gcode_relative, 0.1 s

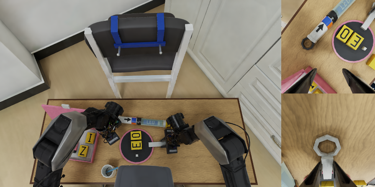R 320 -85 313, -3 45 -89, -100 -7 0, 22. L 341 159 386, -2 0 -100, -77 -64 2, 60. Camera 160 -1 1276, 41 3 -91, 2 -100 -2

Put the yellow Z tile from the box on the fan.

T1 G91 G1 X0.0 Y0.0 Z0.0 A0.0 B0.0 C0.0 S8.8
T2 G91 G1 X0.7 Y11.4 Z0.5 A0.0 B-0.3 C-3.8 S59.0
